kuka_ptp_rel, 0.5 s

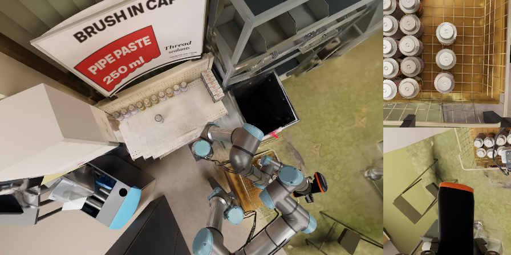R joints 110 -112 97 -92 -135 26, 363 -174 519, 45 -59 -67, 35 81 -48, 40. L joints 35 -66 112 -137 -95 -140, 402 -138 11, -7 -6 -100, -99 10 6, 88. Camera -73 251 1365, 6 14 -99, 90 -44 -1

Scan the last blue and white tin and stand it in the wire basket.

R: GRIP(0.4)
L: PTP_REL {A1 4.44, A2 -11.01, A3 1.50, A4 9.69, A5 0.36, A6 4.47}
